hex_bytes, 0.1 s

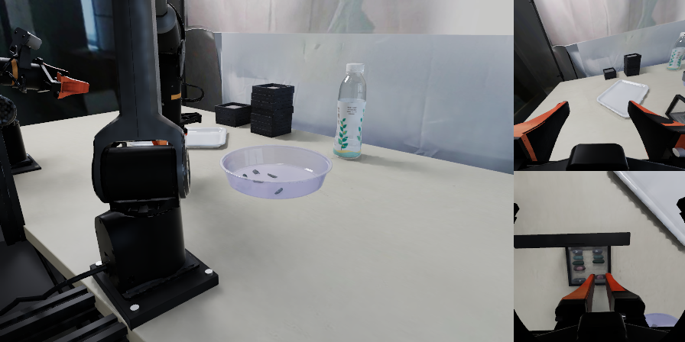R -195 248 749, -11 99 13, 71 -1 70, 21. L -444 112 896, 63 21 74, 72 17 -67, 100. Camera 289, 0 36 93, 100 0 0

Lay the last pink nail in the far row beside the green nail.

80680680A7FB7E67FCD12800800800800800800000
